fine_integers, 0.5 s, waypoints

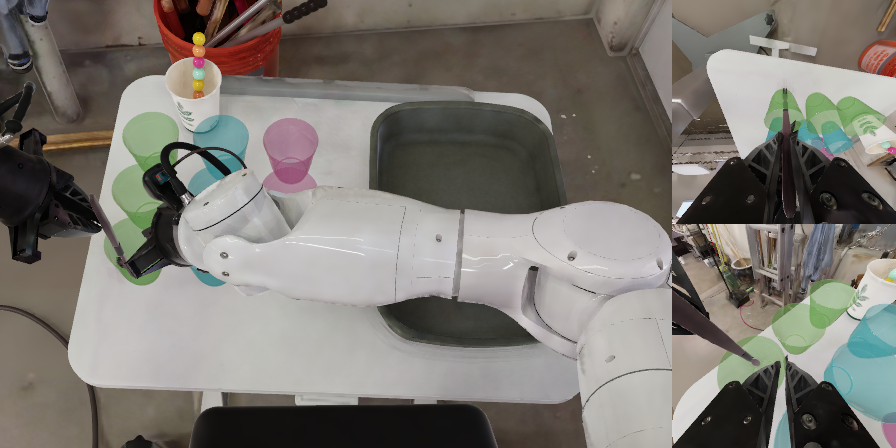R 440 208 71, 43 51 -74, 71 -70 -7, 3. L 411 257 141, 12 -52 -85, 99 14 5, 12. Camera -3 8 858, 50 -2 -87, 0 -100 3
43993,20793,7097,-24639,-9958,-8974,285,41094,25670,14102,17487,19925,-4431,1175

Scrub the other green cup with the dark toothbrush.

43994,20771,7091,-24559,-9933,-9015,0,41625,24002,13854,16442,18319,-5381,0
